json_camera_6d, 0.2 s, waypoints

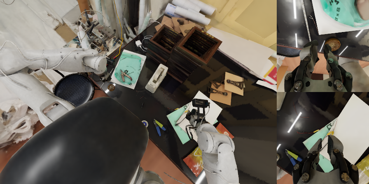R 312 121 653, 6 -33 94, 99 11 -3, 14. L -225 -87 790, 0 29 96, 90 43 -13, 13. Camera 786, 1 -28 -96
{"right": {"position": [0.312, 0.121, 0.653], "rotation": [0.096, -0.937, -0.335, 0.993, 0.111, -0.027], "gripper": 0.014}, "left": {"position": [-0.225, -0.087, 0.790], "rotation": [0.445, -0.857, 0.261, 0.896, 0.427, -0.126], "gripper": 0.013}}

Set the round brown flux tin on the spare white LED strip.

{"right": {"position": [0.312, 0.121, 0.653], "rotation": [0.096, -0.937, -0.335, 0.993, 0.112, -0.027], "gripper": 0.016}, "left": {"position": [-0.208, -0.054, 0.771], "rotation": [0.459, -0.850, 0.256, 0.888, 0.440, -0.130], "gripper": 0.013}}
